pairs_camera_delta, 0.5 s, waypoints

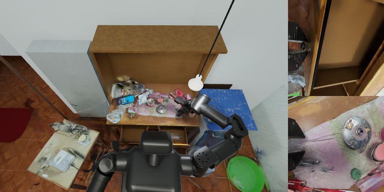R 299 151 1303, -23 38 90, 54 -72 44, 26. L -84 435 1270, 53 -2 85, 81 -30 -51, 20. Camera 1230, -2 -54 -84

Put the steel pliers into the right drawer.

R: position x=+13 y=-40 z=+26 rotation rx=+0.6 ry=+2.3 rz=+4.6 grip=+1 | L: position x=+0 y=+0 z=+0 grip=-14
